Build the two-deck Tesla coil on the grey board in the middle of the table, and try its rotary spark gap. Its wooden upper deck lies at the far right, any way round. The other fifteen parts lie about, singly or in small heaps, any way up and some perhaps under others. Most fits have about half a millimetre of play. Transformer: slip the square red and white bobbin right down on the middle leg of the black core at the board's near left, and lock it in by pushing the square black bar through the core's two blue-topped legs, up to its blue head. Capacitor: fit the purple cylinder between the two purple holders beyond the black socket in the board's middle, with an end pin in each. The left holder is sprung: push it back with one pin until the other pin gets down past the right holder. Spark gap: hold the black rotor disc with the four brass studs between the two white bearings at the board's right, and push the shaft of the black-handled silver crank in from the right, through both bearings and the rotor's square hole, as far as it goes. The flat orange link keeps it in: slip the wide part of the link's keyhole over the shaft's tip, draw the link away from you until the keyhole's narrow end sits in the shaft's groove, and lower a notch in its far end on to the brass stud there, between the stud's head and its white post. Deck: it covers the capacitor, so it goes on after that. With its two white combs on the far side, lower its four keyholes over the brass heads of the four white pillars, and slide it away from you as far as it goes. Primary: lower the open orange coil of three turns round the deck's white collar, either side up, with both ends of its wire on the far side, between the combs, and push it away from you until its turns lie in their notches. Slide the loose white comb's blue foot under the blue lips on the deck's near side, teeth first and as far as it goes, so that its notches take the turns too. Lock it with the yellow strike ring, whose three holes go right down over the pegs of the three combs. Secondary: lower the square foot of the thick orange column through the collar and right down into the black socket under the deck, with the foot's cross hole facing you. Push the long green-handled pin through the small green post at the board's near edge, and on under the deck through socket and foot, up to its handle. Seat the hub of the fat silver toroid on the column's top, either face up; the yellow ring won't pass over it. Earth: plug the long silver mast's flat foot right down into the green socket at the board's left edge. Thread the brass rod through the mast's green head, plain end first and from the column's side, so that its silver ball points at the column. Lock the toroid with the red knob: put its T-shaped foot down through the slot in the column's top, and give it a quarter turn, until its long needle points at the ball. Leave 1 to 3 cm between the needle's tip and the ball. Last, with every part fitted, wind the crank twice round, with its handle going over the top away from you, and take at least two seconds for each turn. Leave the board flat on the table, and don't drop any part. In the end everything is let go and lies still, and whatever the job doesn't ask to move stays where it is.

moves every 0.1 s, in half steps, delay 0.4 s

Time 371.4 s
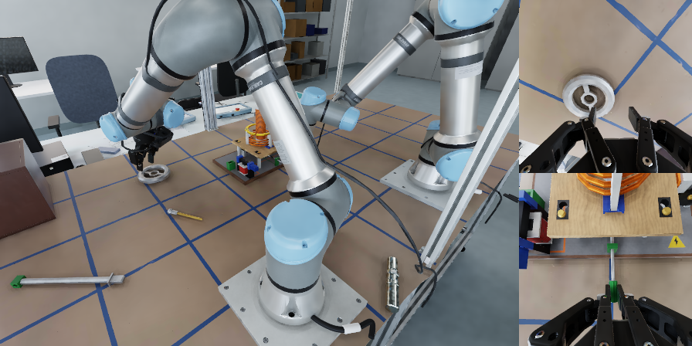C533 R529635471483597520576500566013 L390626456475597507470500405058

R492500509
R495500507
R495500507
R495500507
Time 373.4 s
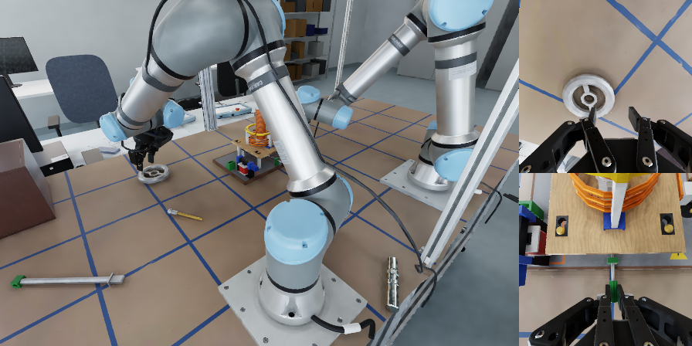C533 R526635475483597519576500566013 L390626456475597507470500405058

hold
R500500500
R500500502
R495500505
R492500509
R490500512
R490500512
R492500511
R492500511
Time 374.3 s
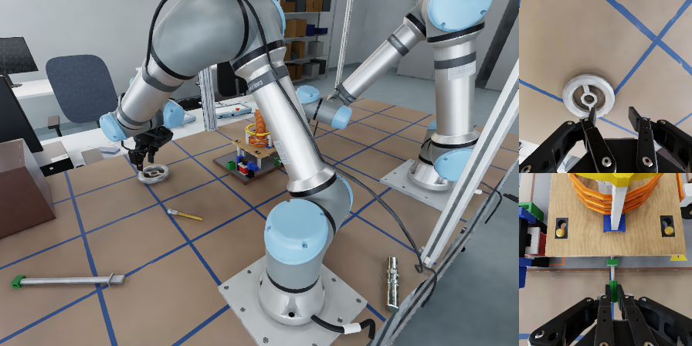C533 R525635476483597520575500566013 L390626456475597507470500405058

R492500509
R492500509
R492500509
R492500509
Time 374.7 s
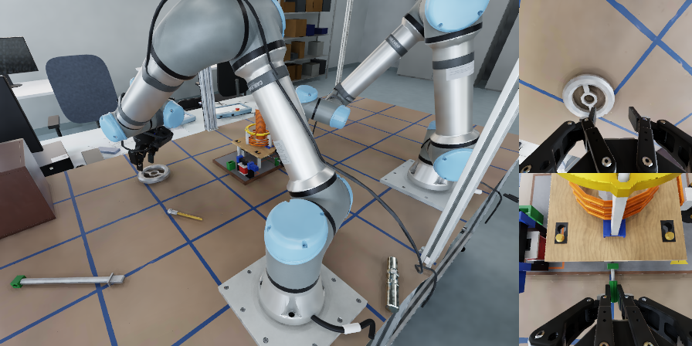C533 R524635477483597520575500566013 L390626456475597507470500405058

R492500509
R493500507
R495500507
R495500507
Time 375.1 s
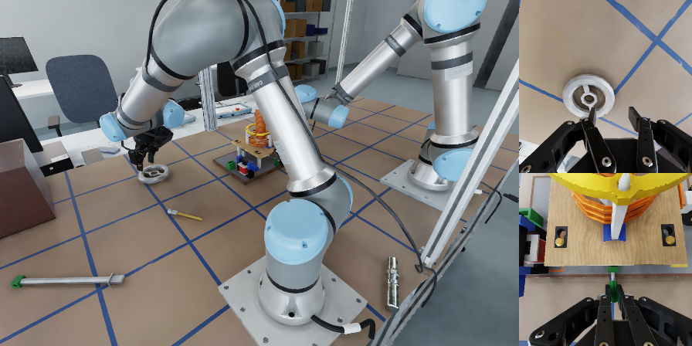C533 R523635478483597520575500566013 L390626456475597507470500405058

R495500507
R495500507
R495500505
R495500505
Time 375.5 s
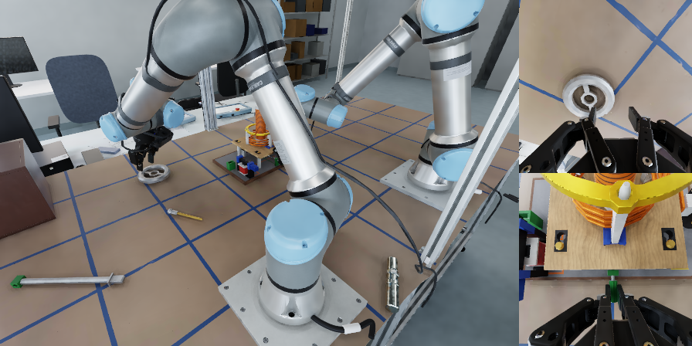C533 R522635479483597520576500566013 L390626456475597507470500405058

R495500505
R495500505
R495500507
R495500505
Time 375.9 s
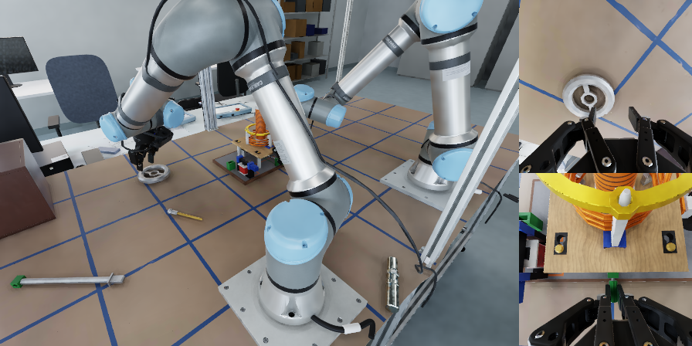C533 R522635480483597520575500566013 L390626456475597507470500405058

R497500504
hold
hold
hold
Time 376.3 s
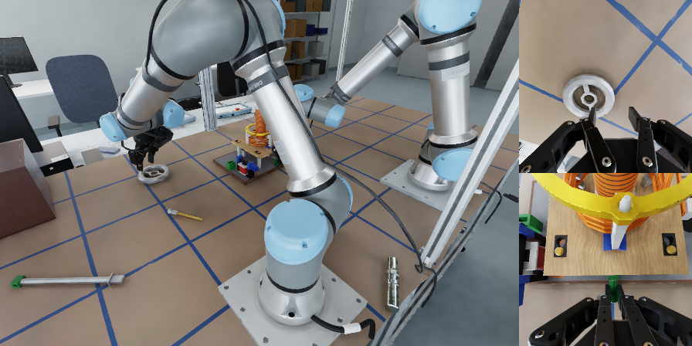C533 R521635481483597520576500566013 L390626456475597507470500405058

R500498502500502500515
R500498502500502500515
R500498502500502500515
R500498502500500500515
R500500500500500500508
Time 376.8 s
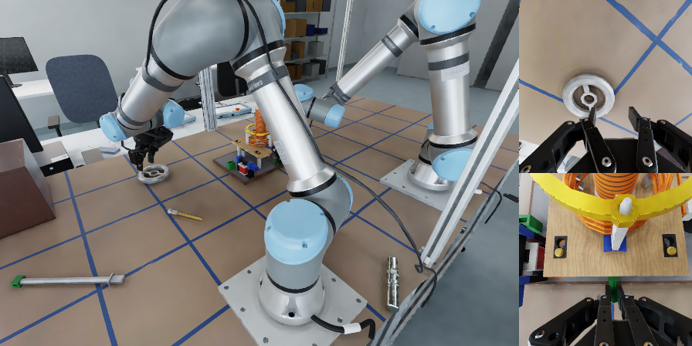C533 R521635481483597519575500566013 L390626456475597507470500405058

hold
hold
hold
hold
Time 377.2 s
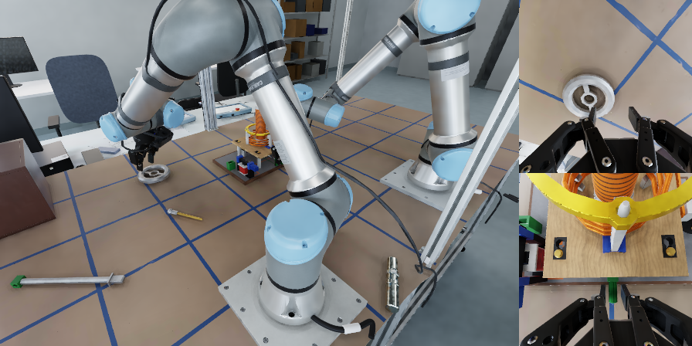C533 R521635481483597520576500565028 L390626456475597507470500405058

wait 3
R501488496
R503476494
R505466493
R505468493
R505464493
R505462493
R505458493
R508454491
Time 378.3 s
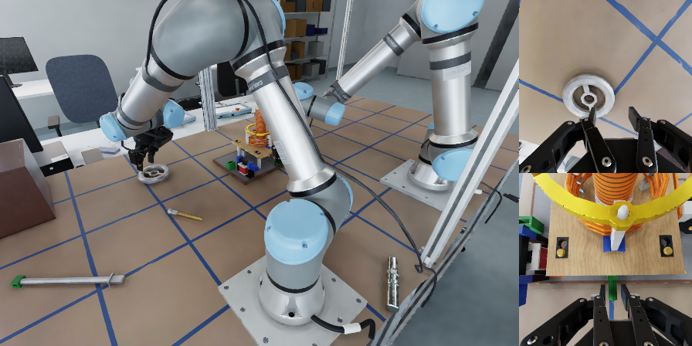C533 R521633480483597519576500565029 L390626456475597507470500405058

R507458493
R505468495
R503478496
R500486498
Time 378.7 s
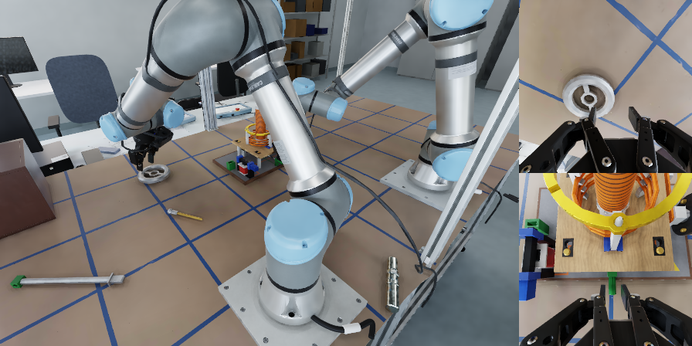C533 R522628479483597519576500565029 L390626456475597507470500405058

R500492498
R500494500
hold
hold
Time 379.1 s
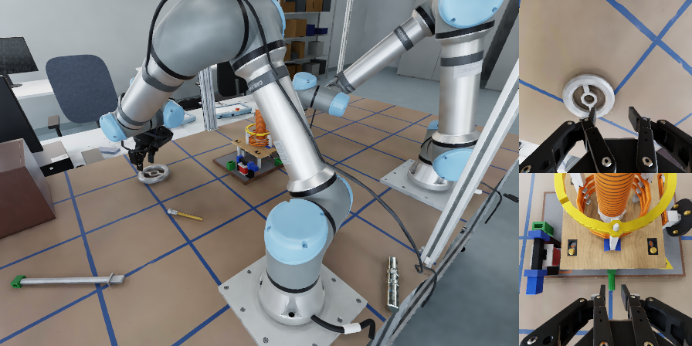C533 R523625479483597519576500565029 L390626456475597507470500405058

hold
hold
hold
hold
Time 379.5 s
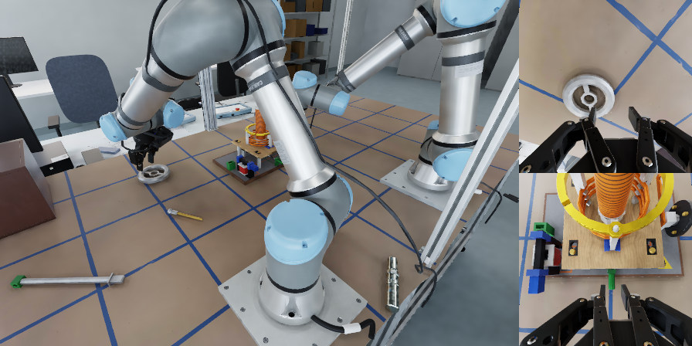C533 R523624479483597520576500565029 L390626456475597507470500405058

R500490500
R500478500
R500478500
R500470500
R500464500
R500460500
R500466500
R500476498
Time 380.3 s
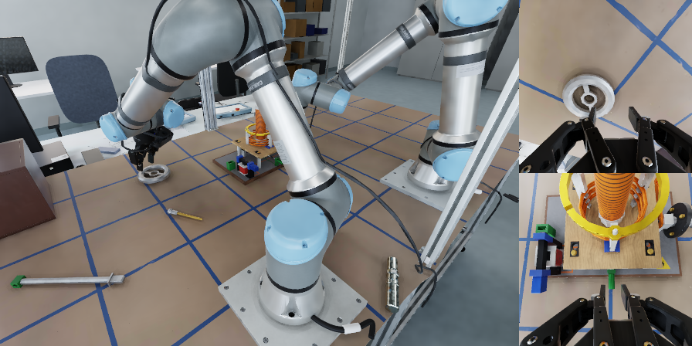C533 R523622479483597520576500565029 L390626456475597507470500405058

R500486498
R500494498
hold
hold
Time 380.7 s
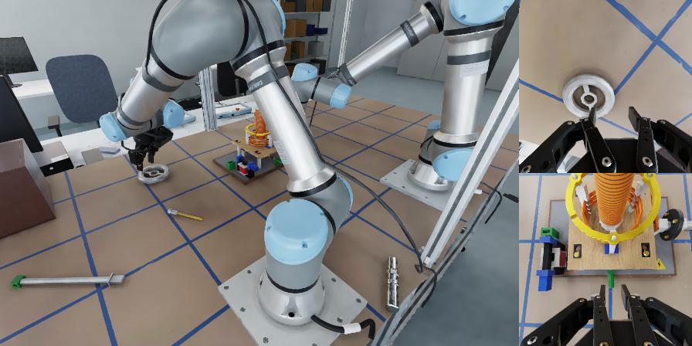C533 R523618479483597520576500565029 L390626456475597507470500405058

hold
R504498511
R519496540
R541490585498500498500
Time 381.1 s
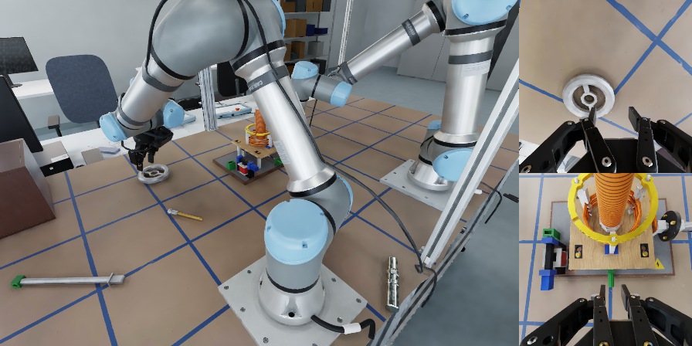C533 R523617479483597520576500565029 L390626456475597507470500405058

R573486633497500495500
R610482679497500493500
R646478712495500495500
R624484669
R650482678
R674482680
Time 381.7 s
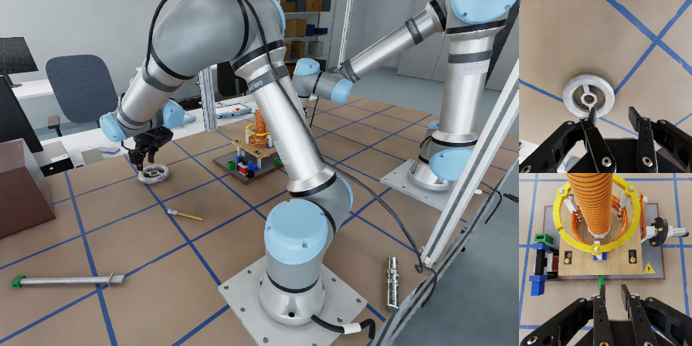C533 R528615490484597519576500565029 L390626456475597507470500405058

R645486642
R672484649
R693484645
R718482643
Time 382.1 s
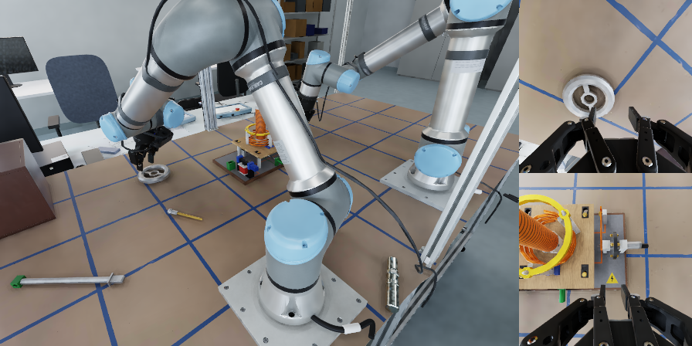C533 R545613513485597518576500565029 L390626456475597507470500405058

R676488607
R678488594502500502500
R671490578
R667492567503500505500
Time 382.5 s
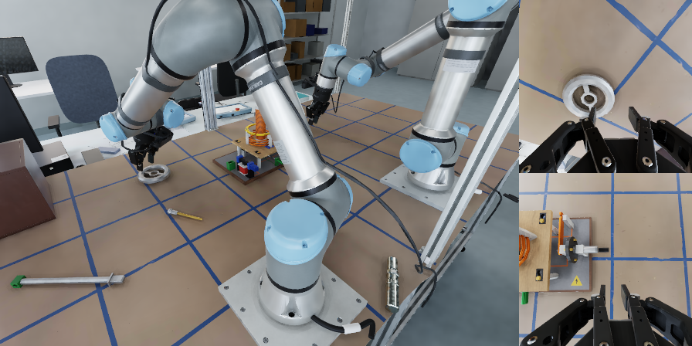C533 R566610532485597517576500565029 L390626456475597507470500405058

R651494554
R617496538504500503500
R577500522
R545502512
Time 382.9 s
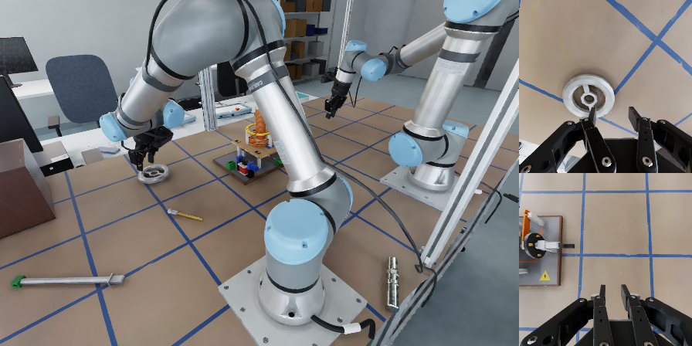C533 R588608544484597518576500565029 L390626456475597507470500405058

R524502504
R512502502
R506502499
R502504498
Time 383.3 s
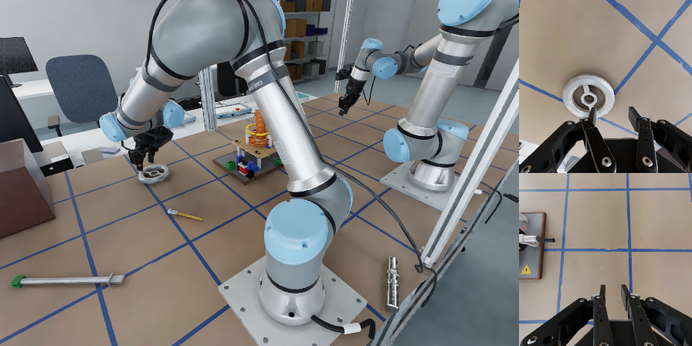C533 R601607548483597520576500565029 L390626456475597507470500405058

hold
hold
hold
hold
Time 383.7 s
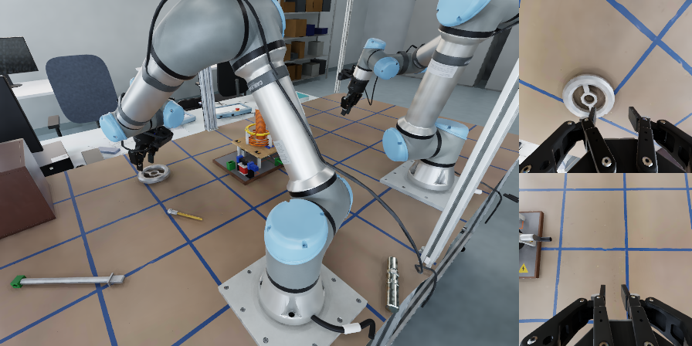C533 R602607548483597520576500565029 L390626456475597507470500405058

hold
L498512502500500500475
L494524501500500500475
L491534502500500500475
L491532502
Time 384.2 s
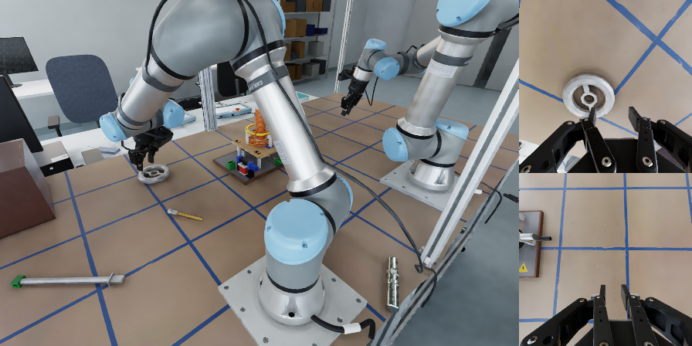C533 R602608548483597520576500565029 L390626456475597507470500405058

L491536502500500500486
L491538502
L489538502
L489538502
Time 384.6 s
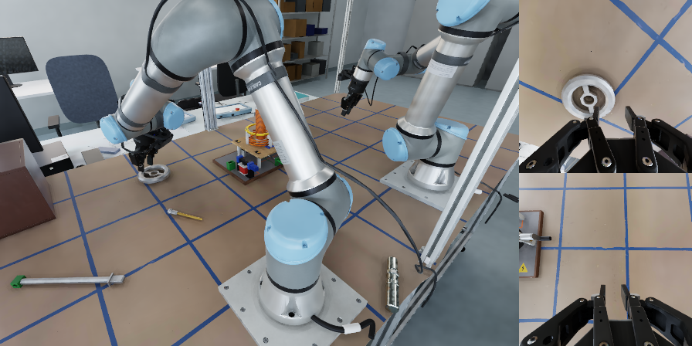C533 R602608548483597520576500565029 L389628457475597507470500405033

L491536502
L491534502
L491530502
L493524503
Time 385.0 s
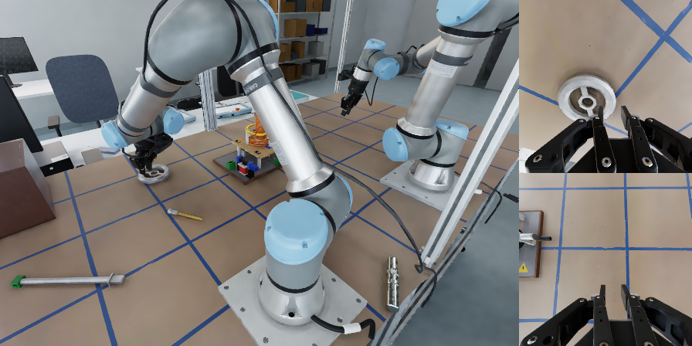C533 R602608548483597520576500565029 L388633457475597507470500405033

L493522503
L493520503
L493518503
L494518501
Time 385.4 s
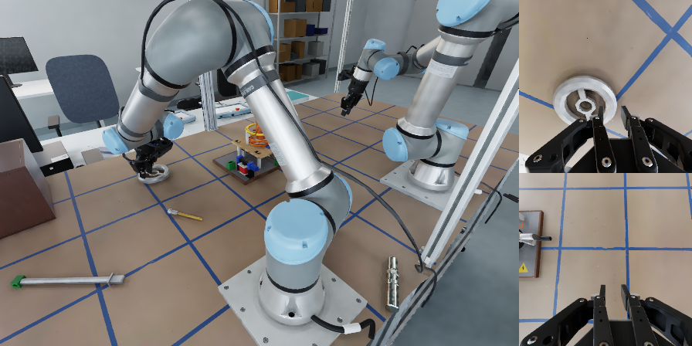C533 R602608548483597520576500565029 L387637457475597507470500405033

L494516501
L496516501
L496514501
L496514501
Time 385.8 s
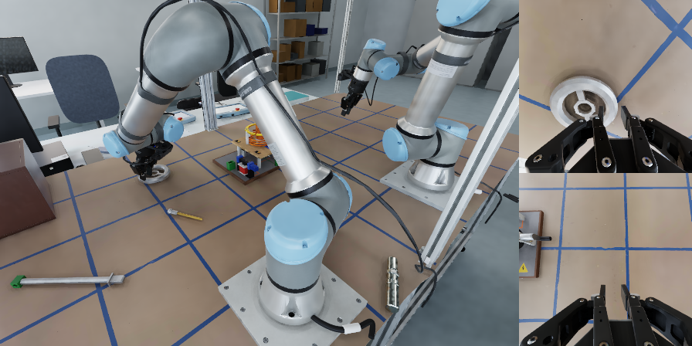C533 R602608548483597520576500565029 L387639457475597507470500405033

L496512501
L496510501
L496508501
L496508501
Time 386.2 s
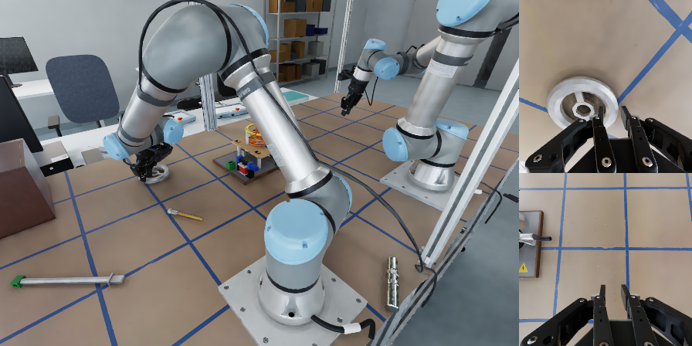C533 R602608548483597520576500565029 L386641457475597507470500405033

L496508501
L498508502
L498508502
L498508502
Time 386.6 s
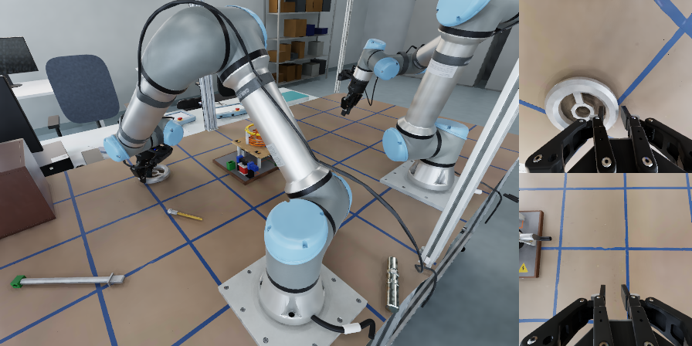C533 R602608548483597520576500565029 L386642457475597507470500405033

L496508501
L496508501
L496508501
L496508501
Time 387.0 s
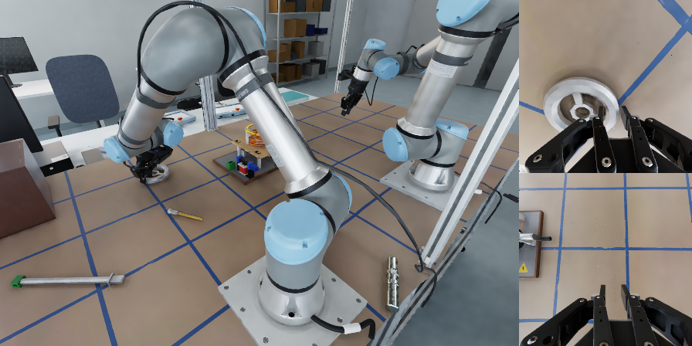C533 R602608548483597520576500565029 L386643457475597507470500405033

L498506502
L498506502
hold
hold
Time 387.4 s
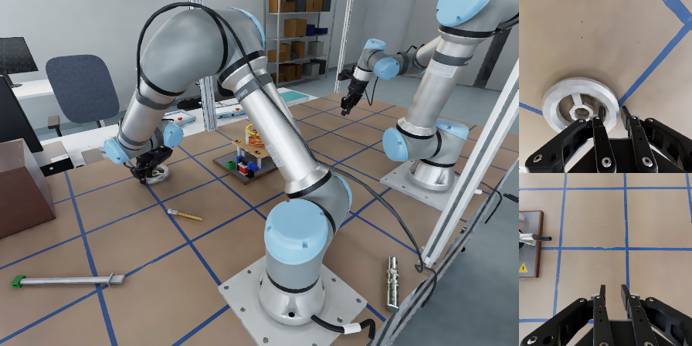C533 R602608548483597520576500565029 L385643458475597507470500405033

hold
hold
hold
L500500500500500500466
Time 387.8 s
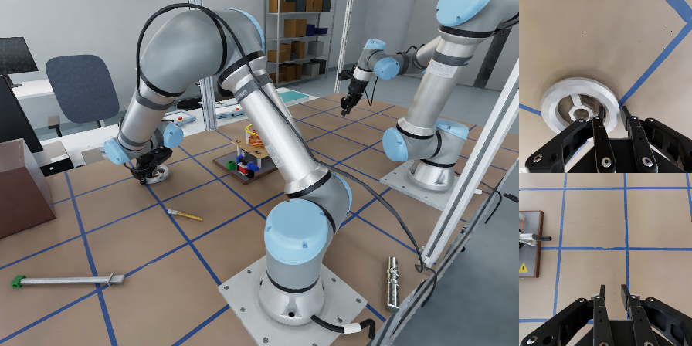C533 R602608548483597520576500565029 L385644458475597507470500405033

L500500500500500500466
L500500500500500500466
hold
L500500500500500500475
L500500500500500500475
L500500500500500500475
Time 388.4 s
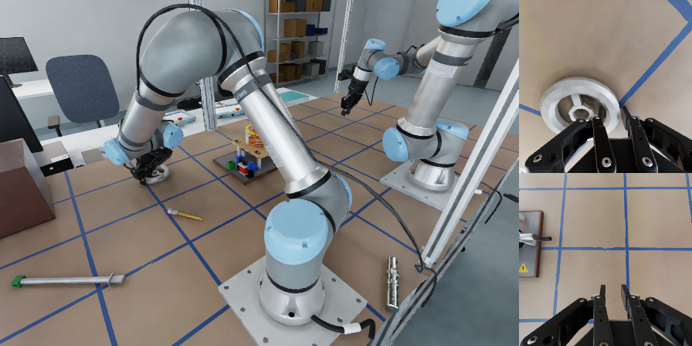C533 R602608548483597520576500565029 L385644458475597507470500405024

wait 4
L500488500
L500476500
L500472500
L500460500
L500454500
L500450500
L498452500
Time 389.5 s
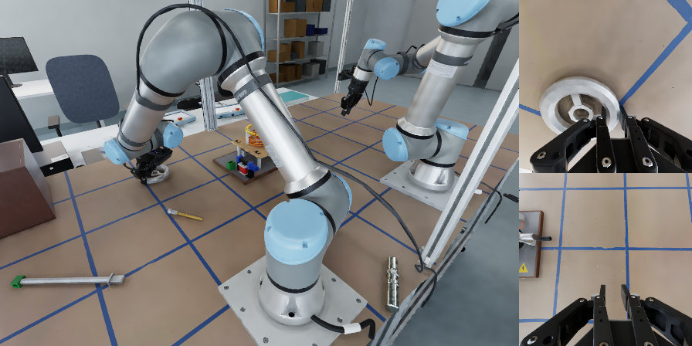C533 R602608548483597520576500565029 L385643458475597507470500405024

L498462500
L498474502
L498484502
L498488502
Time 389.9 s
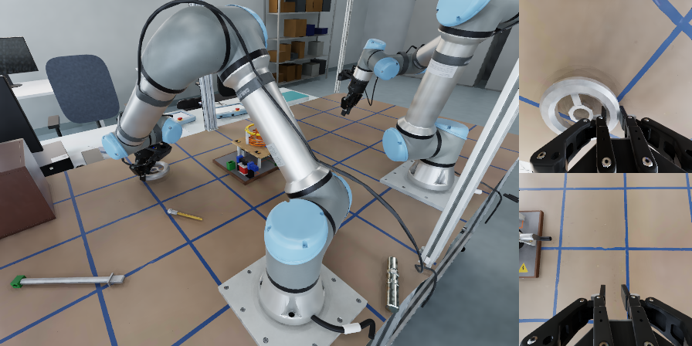C533 R602608548483597520576500565029 L385639458475597507470500405024

L500492500
L500492500
L500494500
L500496500
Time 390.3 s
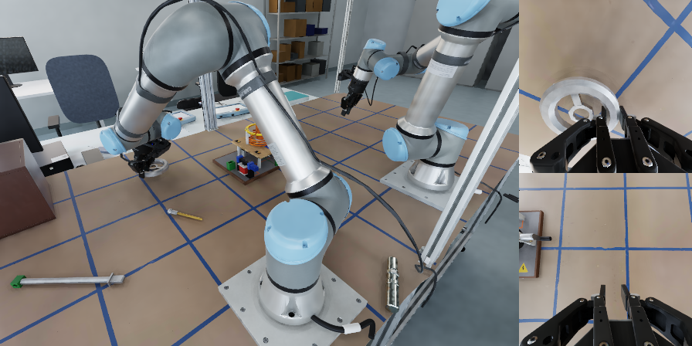C533 R602608548483597520576500565029 L385636458475597507470500405024

hold
hold
hold
hold
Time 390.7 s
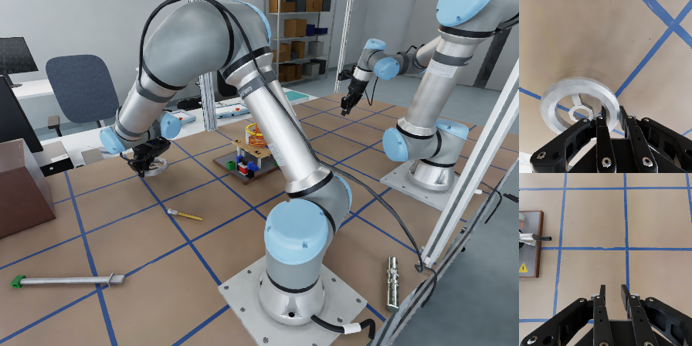C533 R602608548483597520576500565029 L385635458475597507470500405024

hold
L512492512
L545468545500498498490
L597428593
L663378642501496496490
L644390624
L701356647498494498490
L657388608
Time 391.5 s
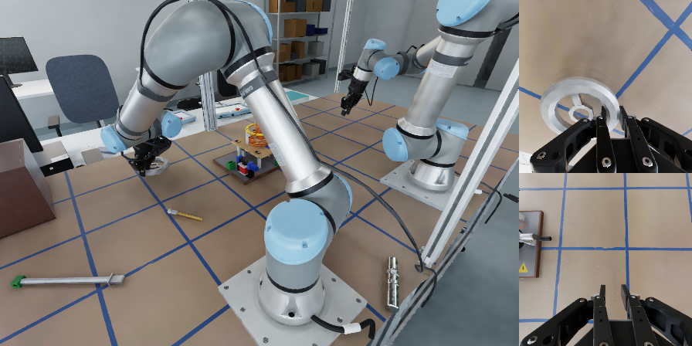C533 R602608548483597520576500565029 L388634460476597507471500404024

L719350623498494500490
L675382591
L742342599500494500490
L690376571
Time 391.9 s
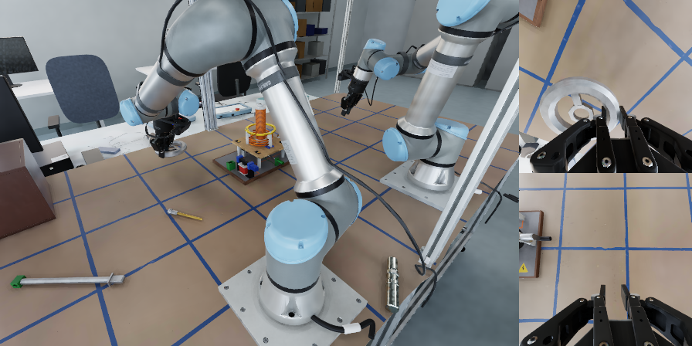C533 R602608548483597520576500565029 L408619477477597507472500404024

L751340570
L695374548
L747344537500496502490
L689380522
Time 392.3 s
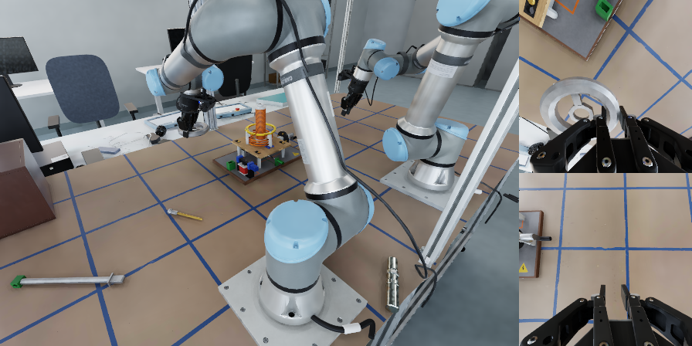C533 R602608548483597520576500565029 L433603489477597505475499403024

L728356507501496504490
L673390501
L694378487
L685380477501496504490
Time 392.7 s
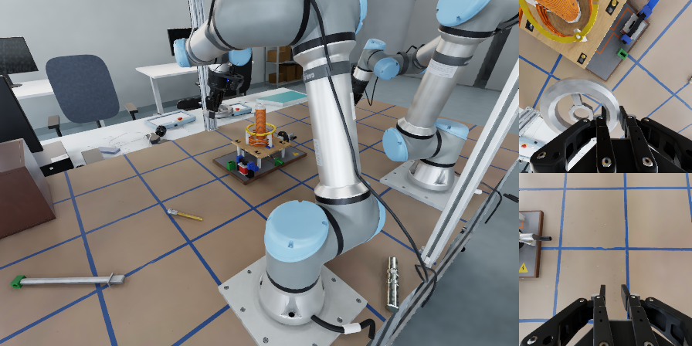C533 R602608548483597520576500565029 L460586495477597505476499403024

L661396475
L616424478
L572452487
L538474493
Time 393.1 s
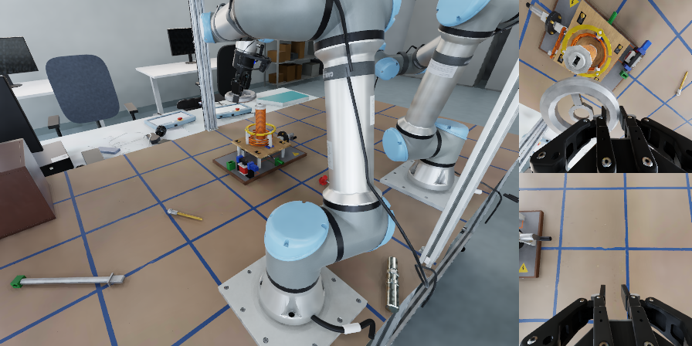C533 R602608548483597520576500565029 L483572495475597505477499403024

L517486497
L508492499
L504494501
L502496500
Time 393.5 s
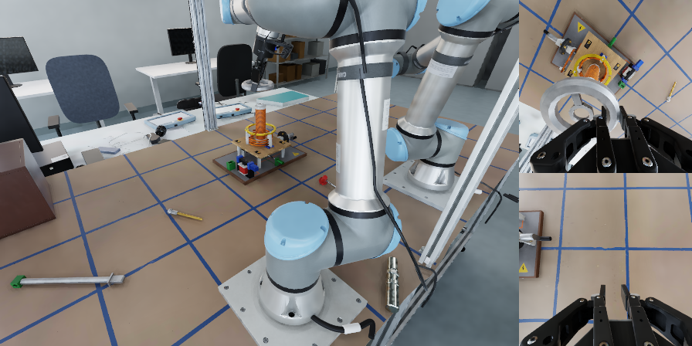C533 R602608548483597520576500565029 L496563492474597505479499402024

hold
hold
hold
hold
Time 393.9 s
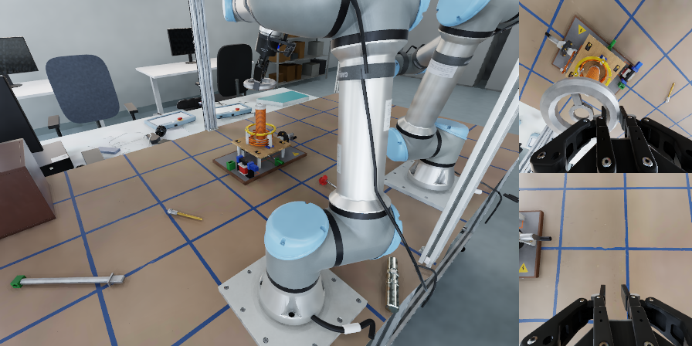C533 R602608548483597520576500565029 L497563492474596505479499402024

hold
L498512500
L500524500
L500536500
L500534500500498498490
L500538500
L500542500
L500546500
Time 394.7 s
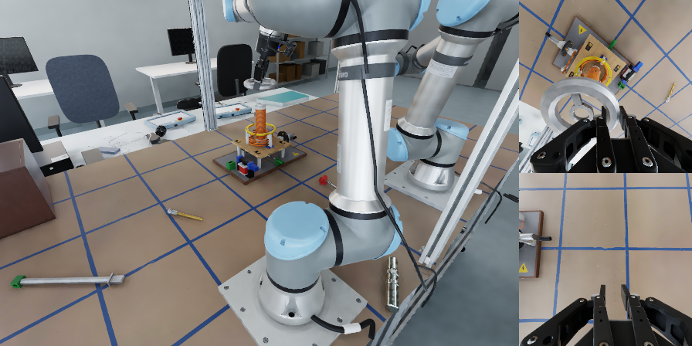C533 R602608548483597520576500565029 L497564492474596505479499402024

L500548498500498498490
L500548498
L498546498
L498542500
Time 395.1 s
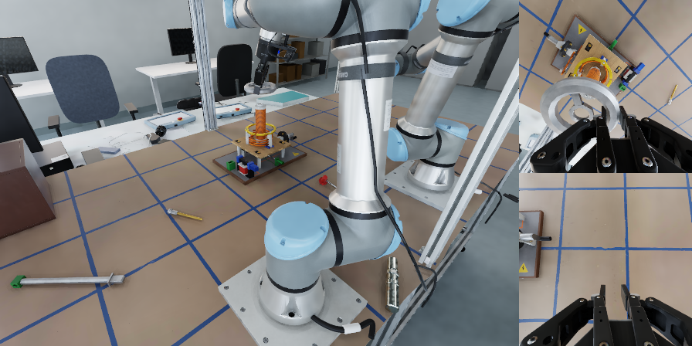C533 R602608548483597520576500565029 L497568492474597505479500402024

L498538500
L500536500
L500530500
L500528500
